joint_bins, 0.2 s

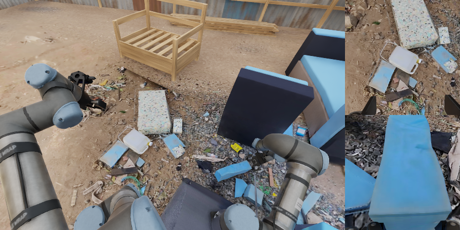R joints -128 -164 -72 -71 119 -156, 445 -654 87, -11 71 -70, 96 26 11, 60. L joints -54 -62 -107 -82 71 39, 423 338 783, 45 -8 -89, -12 -99 3, 88. Camera -112 3 1326, 67 -4 -74, -3 -100 3

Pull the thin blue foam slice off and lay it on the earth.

131 129 125 129 127 126 56 123 122 131 129 129 127 255
